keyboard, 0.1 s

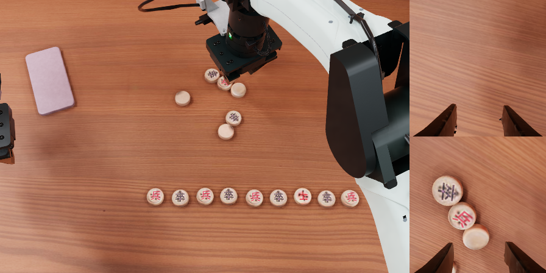R 54 660 448, -3 100 7, 87 -1 50, 42. L -306 622 272, 0 100 0, 97 0 24, 33. Camera 707, 0 90 44, 100 0 0

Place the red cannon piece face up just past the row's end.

R> a2 f3 s1 k1 L> x1
